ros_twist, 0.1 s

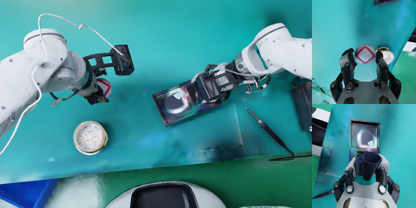R 422 -73 84, -13 58 -80, 95 30 7, 56. L 440 207 124, 9 -33 -94, -98 -20 -2, 59. Camera 181 174 867, 26 -14 -95, -11 -99 11

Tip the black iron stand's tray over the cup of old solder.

right_twist: {linear: {x: -0.080, y: 0.080, z: 0.054}, angular: {x: -0.26, y: 0.19, z: -0.49}}
right_gripper: {position: 0.016}
left_twist: {linear: {x: 0.006, y: 0.101, z: 0.011}, angular: {x: 0.00, y: 0.00, z: 0.26}}
left_gripper: {position: 0.049}
